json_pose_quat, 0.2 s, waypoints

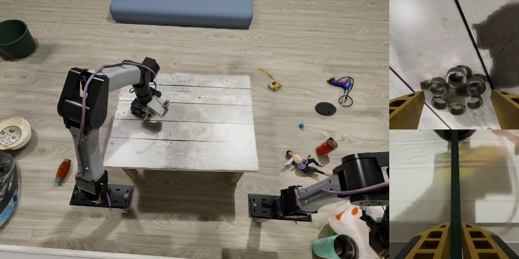R -123 -573 381, -71 0 -70, 0 -100 -1, 12. L 360 200 317, 2 0 -100, -91 42 -1, 77. Camera -138 -19 1137, 45 2 -89, 6 -100 1
{"right": {"position": [-0.123, -0.573, 0.381], "rotation": [0.003, -0.923, -0.002, 0.384], "gripper": 0.012}, "left": {"position": [0.360, 0.200, 0.317], "rotation": [0.007, -0.539, 0.842, -0.004], "gripper": 0.077}}

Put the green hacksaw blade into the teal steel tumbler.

{"right": {"position": [-0.123, -0.579, 0.346], "rotation": [-0.007, -0.923, -0.002, 0.385], "gripper": 0.000}, "left": {"position": [0.356, 0.200, 0.313], "rotation": [0.002, -0.539, 0.842, -0.001], "gripper": 0.080}}
